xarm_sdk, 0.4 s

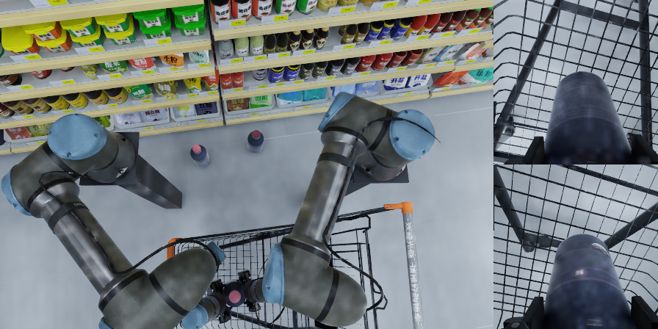R -424 10 -942, -12 33 -94, -96 -30 1, 79. L -443 71 -938, 7 -27 -96, 96 28 -1, 80. Camera -261 6 474, 23 -1 -97, -1 -100 1
right.set_servo_cartesian([-424.2, 10.0, -942.1, 179.1, 20.6, -73.1])
right.set_gripper_position(770)
left.set_servo_cartesian([-442.8, 71.0, -938.0, -179.5, 16.0, 106.6])
left.set_gripper_position(772)

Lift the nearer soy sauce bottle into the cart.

right.set_servo_cartesian([-423.2, 14.1, -945.4, 179.3, 21.1, -73.0])
right.set_gripper_position(765)
left.set_servo_cartesian([-444.8, 65.2, -940.2, -179.3, 17.0, 107.6])
left.set_gripper_position(759)
